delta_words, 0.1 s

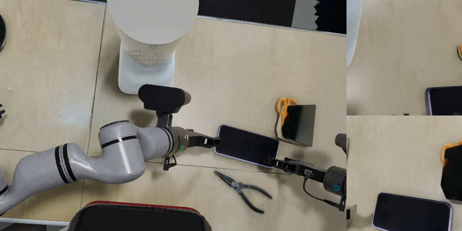R 340 791 -10, -42 87 25, 89 44 -6, 64. L 148 784 48, 54 84 10, 82 -50 -28, 66. Camera 848, 10 99 12, 100 -10 0

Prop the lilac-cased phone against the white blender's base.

R right 1 down 1 away 4 tipaway 1 cw 1 tipleft 1 open 2 L right 17 down 2 near 2 cw 1
